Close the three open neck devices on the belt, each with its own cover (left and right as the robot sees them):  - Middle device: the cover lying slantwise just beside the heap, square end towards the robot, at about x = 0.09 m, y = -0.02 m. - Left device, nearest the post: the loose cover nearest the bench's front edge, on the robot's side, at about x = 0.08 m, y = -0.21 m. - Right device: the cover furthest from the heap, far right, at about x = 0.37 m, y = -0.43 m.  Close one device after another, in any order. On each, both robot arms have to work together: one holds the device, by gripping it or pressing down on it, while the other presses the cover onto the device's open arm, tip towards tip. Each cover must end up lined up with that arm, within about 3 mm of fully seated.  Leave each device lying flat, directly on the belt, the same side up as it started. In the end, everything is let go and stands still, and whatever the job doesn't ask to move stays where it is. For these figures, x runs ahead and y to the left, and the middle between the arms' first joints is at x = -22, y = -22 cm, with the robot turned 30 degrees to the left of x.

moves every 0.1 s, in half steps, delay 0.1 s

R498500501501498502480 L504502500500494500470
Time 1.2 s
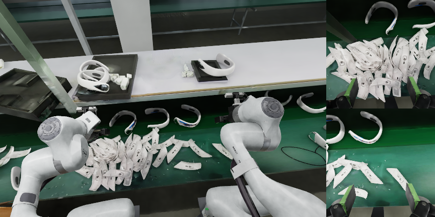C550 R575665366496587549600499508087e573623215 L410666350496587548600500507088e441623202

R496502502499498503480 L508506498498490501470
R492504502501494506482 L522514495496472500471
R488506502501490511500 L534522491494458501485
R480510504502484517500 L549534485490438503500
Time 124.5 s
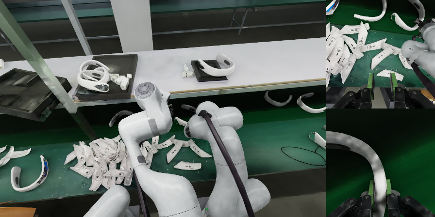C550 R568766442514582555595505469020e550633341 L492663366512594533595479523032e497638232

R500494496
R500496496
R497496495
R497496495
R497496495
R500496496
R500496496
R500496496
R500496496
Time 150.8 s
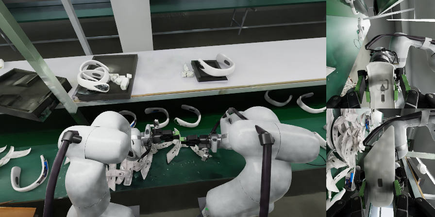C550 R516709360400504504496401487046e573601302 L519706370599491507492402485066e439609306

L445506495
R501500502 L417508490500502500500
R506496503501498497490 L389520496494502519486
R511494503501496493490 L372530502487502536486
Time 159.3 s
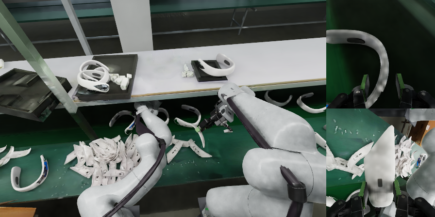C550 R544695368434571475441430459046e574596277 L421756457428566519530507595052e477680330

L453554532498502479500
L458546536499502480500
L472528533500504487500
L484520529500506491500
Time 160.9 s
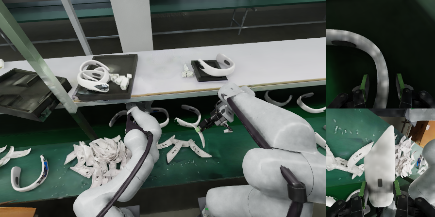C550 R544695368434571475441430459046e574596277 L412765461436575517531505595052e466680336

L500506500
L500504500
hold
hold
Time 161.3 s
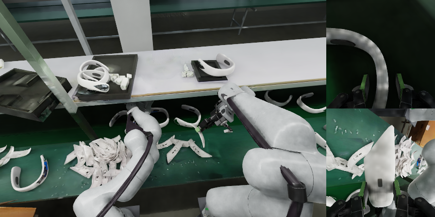C550 R544695368434571475441430459046e574596277 L412766461436575517532506595052e466680336

hold
L498496501
hold
hold
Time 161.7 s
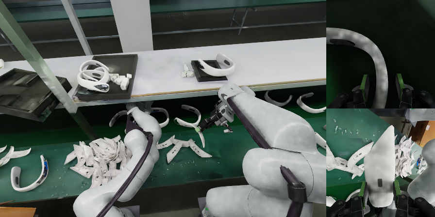C550 R544695368434571475441430459046e574596277 L412766461436575517532505595052e466681336

hold
hold
hold
L501500497500500500460
L501500497500500500460
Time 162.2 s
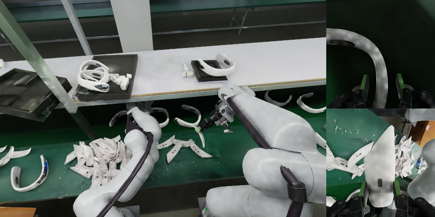C550 R544695368434571475441430459046e574596277 L412766461436575517532505595052e466681336

L501500497500500500460
L499500498500500500463
L501500497500500500478
L498500496500500500480
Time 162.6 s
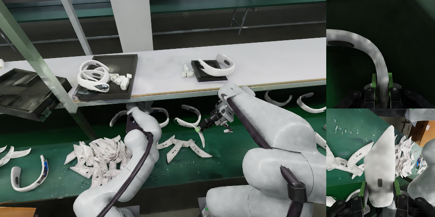C550 R544695368434571475441430459046e574596277 L412766461436575517532505595020e466681336

L498500496500500500480
L498500496500500500480
hold
hold
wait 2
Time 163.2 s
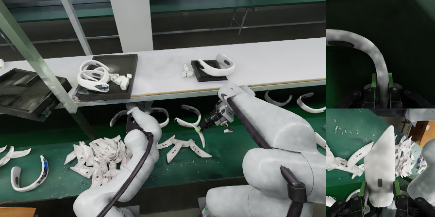C550 R544695368434571475441430459046e574596277 L412766461436575518532505595020e466681336

L498494496
L498488496
L503474496498504501490
L506460494498508501490
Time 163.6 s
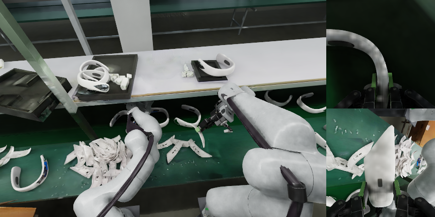C550 R544695368434571475441430459046e574596277 L412765461436575518532504595020e467680336

L518450491498518501490
L527444488496526500490
L539444479496532500490e553416467
R501498502 L545450474494536501490
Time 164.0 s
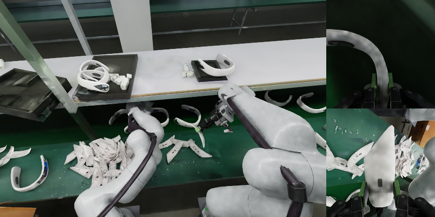C550 R544695368434571475441430459046e574596277 L414761462436573525541504591020e471677334

R503498501 L549456469493542499490
R504496503501500497490 L554460465492546502490
R506494503 L555460464490550503490
R508492502501500493490 L560458464491552505490
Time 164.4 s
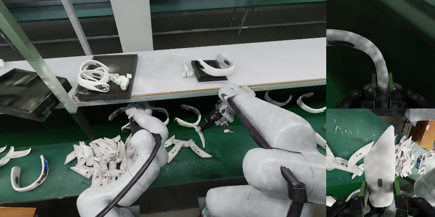C550 R545695368434571476441430459046e574596277 L420757461441572538558505581020e478669329

R511492503500498491490 L564458463490554503490
R514490504499498489490 L567458464492554502490
R515492503498498488490 L570458465492552502490
R520492503499498485490 L573456466491552500490
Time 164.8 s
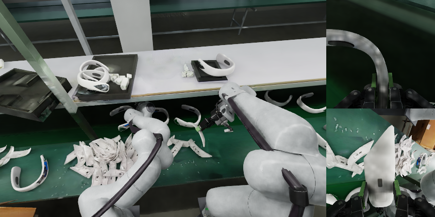C550 R545693369434571477441431458046e574596275 L428752456451570553579509561020e482658324

R522492504497496481490 L576456464491552500490
R525490505496496480490 L581454464491552500490
R523488506496496480490 L584452462492550498490
R523486506496498480490 L587450463492548498490
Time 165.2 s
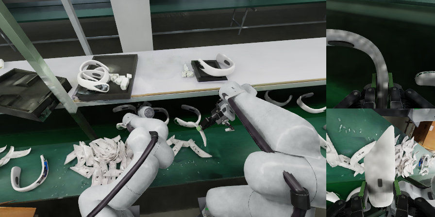C550 R547692369437574477439434456046e574596274 L436749451462569561590513541020e480648321

R525486505495498478490 L589448462492544498490
R527486504495496478490 L588446460494542497490
R528484506497496477490 L590446457492538498490
R528482506497496477490 L594446450491534496490
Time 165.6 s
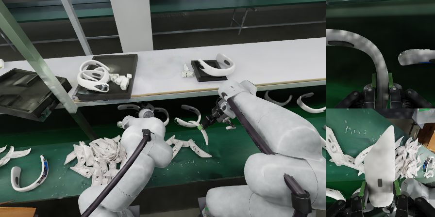C550 R549691370442578477435438455046e574596273 L446746445473571565596515523020e478638317

R530482505496496475490 L595446445489526497490
R531480504494496476490 L599446438489520497490
R530480502494498476490 L597448435487510498490
R530480502494498476490 L588452431485502497490
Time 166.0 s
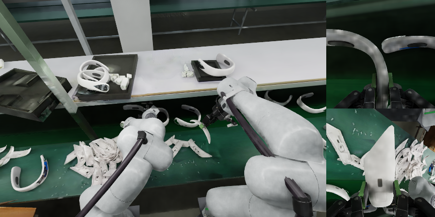C550 R551688371448582478432444453046e573596272 L458743436479574564598516514020e479631309

R530480500494498476490 L581456432485492497490
R530480500492496477490 L575460433485484492490
R530480500493496479490 L573464434484474491490
R531480499493496479490 L571466433484470491490
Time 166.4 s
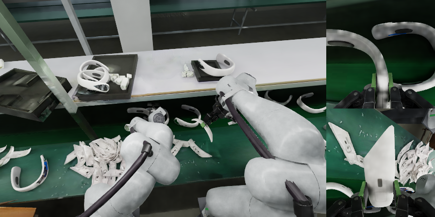C550 R553687372453586478429449452046e573596272 L467740427476578558597518517020e484627299

R532480501493498479490 L572468435483464489490
R531480499492498477490 L572468435484462488490
R531478499492498477490 L571470437484458486490
R531478499494498476490 L573470441484454486490
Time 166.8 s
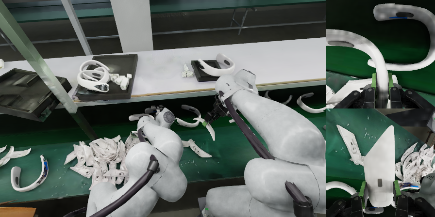C550 R556685373459588478426453451046e573596271 L475739415468583546593517533020e489625288

R531478499495498478490 L573470445483452484490
R531480499495498478490 L575468449483450484490
R533480498493498479490 L576468451483448482490
R534480500492498477490 L574466452483446482490
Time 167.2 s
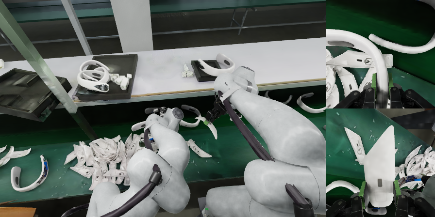C550 R558682374465591478424459449046e573596271 L483738403464588530583516553020e491625282

R532478501492498477490 L574466452484444479490
R532478501494500476490 L575464453486444478490
R531478504494500476490 L575462453485444476490
R533480503494500476490 L577460452486444474490
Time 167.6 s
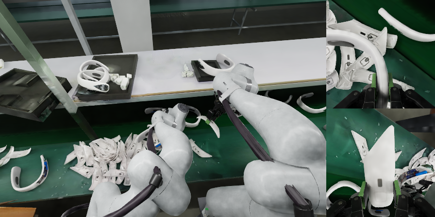C550 R560680374471593478422464448046e572596271 L491738394466593513566514574020e491624281

R532478501493500479490 L579456453487442471490
R535478502493500479490 L580452455488442468490
R535478502494500476490 L580448459488442465490
R535478502494498476490 L581444461489444463490
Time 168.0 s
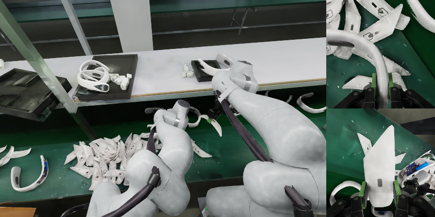C550 R563678375477595478421469448046e572596271 L500737386476597499544511589020e490623281

R533478503494498476490 L584438467490446460490e438446511
R533476503494500476490 L586434470492446459490e433442506
R534476505496500475490 L592428476492450455490
R537476505496500475490 L593426480494452451490
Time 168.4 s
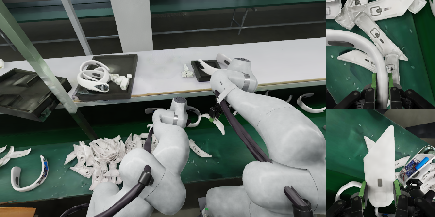C550 R565676375484596479420474446046e571596271 L509733382493600493519508598020e486619281

R536476504496500475490 L599420490497456447490
R536474504494500476490 L601416498500456445490
R536474504494500476490 L605412505502458444490
R534474505494500476490 L608406511504460444490
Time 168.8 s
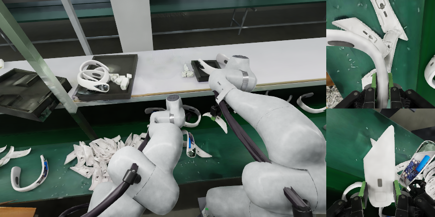C550 R568674376492597479419481444046e571596271 L523726382520598496495505600020e479613280

R532476505494502476490 L614402514505458441490
R532478505495502478490 L618398514506454438490
R531480506495502478490 L620398509506448438490
R530482505496502480490 L620398500506442438490
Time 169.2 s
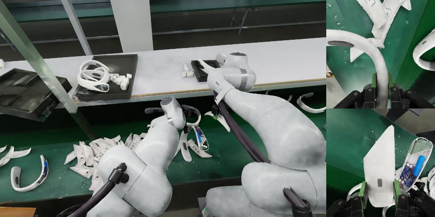C550 R571671377498598480419487444046e571596271 L537718386545589509473504596020e474610278

R525486505495502482490 L609408487502442444490e442466488
R522488504494502485490 L597416478501446450490e450470488
R522488502493504488490 L576426477499460460490
R522490502493504488490 L559430482498472467490
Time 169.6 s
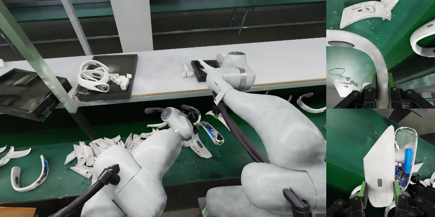C550 R571671377500598480419489443046e571596271 L548714385556578526449508586020e472608276

R520490503493504488490 L543434491498486476490
R519490501493504488490 L533438498499494480490
R514492504494502489490 L530438500500500482490
R508498507496502493490 L530438500499502485490
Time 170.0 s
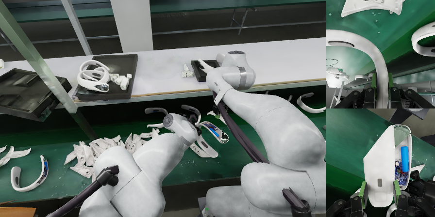C550 R573669376504598479417491444046e570596271 L550713383558575532441511580020e471607275

R505502509 L530440500499502485490
R502506508 L530440500499502485490
R500504504 L528444501500502487490
L522456502501502488490
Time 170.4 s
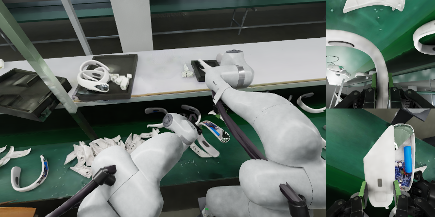C550 R574670378506597477417492445046e570596273 L553708383561573532442514580020e469606275

L514474504499502494490
R500496496 L505494504
R500498496 L502506504
R500498496 L501512502
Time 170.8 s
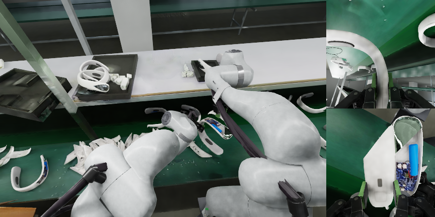C550 R574670378506597477417492445046e570596274 L554704383564570532442517580020e466605276

R500498496 L501512502
R500498496 L501512502
R500498496 L499512503
R500498496 L499512503
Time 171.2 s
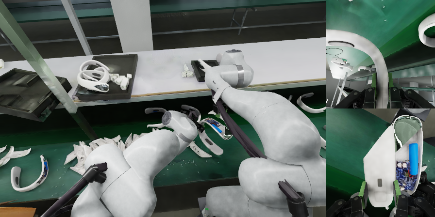C550 R574670378506597477417492445046e570596274 L554704383564570531443516581020e466605276

R500498496 L499510503
R500500496 L500508504
L500504504
R498502496 L500500504
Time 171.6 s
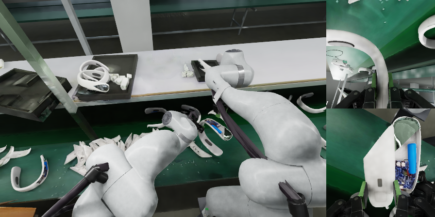C550 R574669378506597478417492445046e570596273 L554705383563571531443516581020e467605276

R499504498 L500498504
R499504498 L502496504
R499504498 L502496504
R499504498
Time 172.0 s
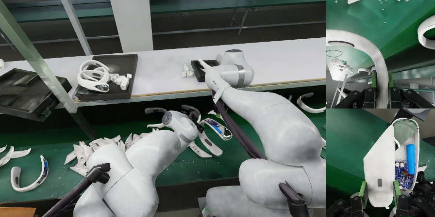C550 R574669378506597477417492445046e570596273 L554705383563571531443516580020e468605276

hold
hold
hold
hold
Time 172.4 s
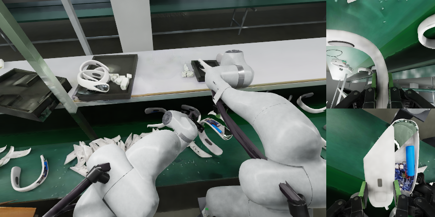C550 R574669377506597477417492445046e570596273 L554705384563571531443516580020e468605276

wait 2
R494500501
R490500498499500503490
R474500494496502505490
R462498488492504506490
R441500479486508512490
R422502473483510516490
R423508475483512516490
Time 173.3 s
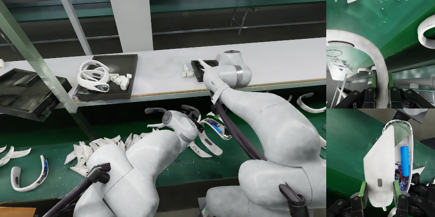C550 R570670374504596474417489446046e569596273 L554705384563571531443516580020e468605276

R431516480485510515490
R450520486489508513490
R466524491490506510490
R474516498491506509490
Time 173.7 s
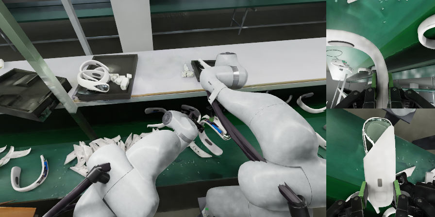C550 R564671371501595470416484448046e569596273 L554705383563571531443516580020e468605276

R477510503493506508490
R476506506496506509490
R477504508496506509490
R477504508496506509490
R477504508496506509490
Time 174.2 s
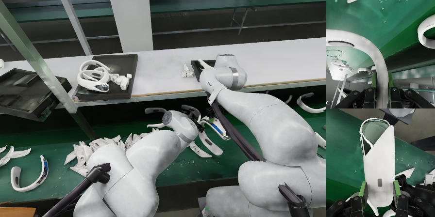C550 R563672370500595469416483449046e569596273 L554705383563571531443516580020e468605276

R484504508497504506490
R490502507
R495498507
R498494508
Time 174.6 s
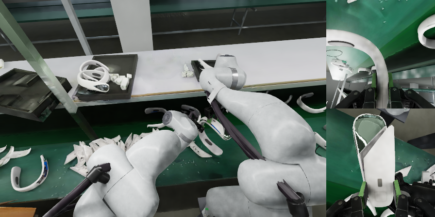C550 R561674371496594467415480451046e569596274 L554705383563571531443516580020e468605276

R498494505
R499494503
hold
R500498496
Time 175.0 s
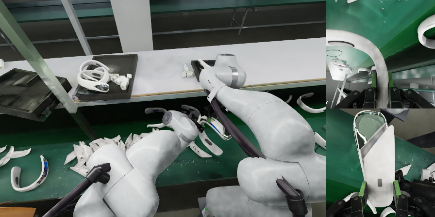C550 R561673372496595468415480451046e569596275 L554705383563571531443516580020e468605276

R501500497
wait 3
R503506496
R503510494
R505516493
R505520493
R505520493
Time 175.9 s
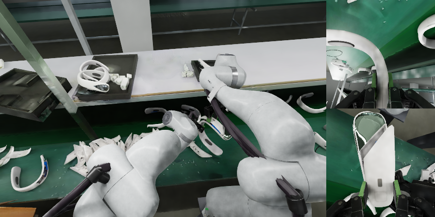C550 R561673371496594467415479451046e569596275 L554705383563571531443516580020e468605276

R505520493
R504518495
R505518497
R506516499
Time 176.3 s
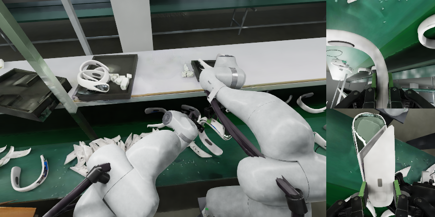C550 R561674371496594466415479452046e569596275 L554705383563571531443516580020e468605276

R504514500
R505512502
R504512503
R504510500
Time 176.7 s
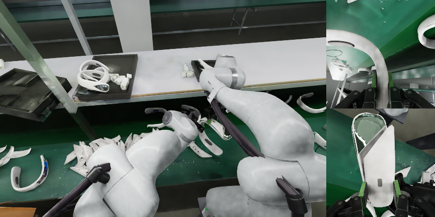C550 R561675371496594466415479452046e569596275 L554705383563571531443516580020e468605276

R504508498
R505502497
R504500495
R504498495
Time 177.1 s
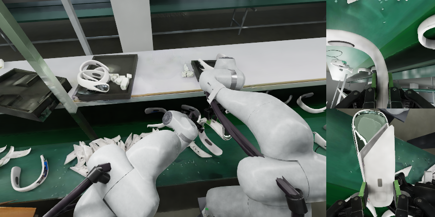C550 R561677371496594466415479452046e569596275 L554705383563571531443516580020e468606276

R504498495
R504498495
R504498495
R504498498
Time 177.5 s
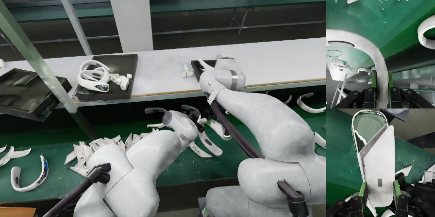C550 R561677371496594467415479452046e569596274 L554705383563571531443516580020e468606276

R504498500
R503500501
R504500503
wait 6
R502498504
R505498504
R506498506
R508498507
R511498508
